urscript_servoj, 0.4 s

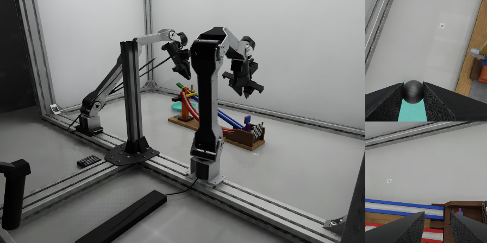R joints 10 82 63 -33 -2 17, 376 -218 207, 60 15 -79, -2 -98 -21, 27. L joints -5 139 146 -75 21 67, 533 182 201, 31 -39 -86, -94 -27 -21, 22. Camera -594 -693 500, 72 59 -36, 63 -78 0
servoj([0.1809, 1.4304, 1.1014, -0.5706, -0.0320, 0.3028]) # right
rq_move(178) # right
servoj([-0.0897, 2.4273, 2.5490, -1.3055, 0.3720, 1.1773]) # left
rq_move(192) # left

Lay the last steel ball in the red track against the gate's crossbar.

rq_move(179) # right
servoj([-0.1750, 2.2958, 2.7349, -1.5665, 0.2779, 1.2748]) # left
rq_move(230) # left
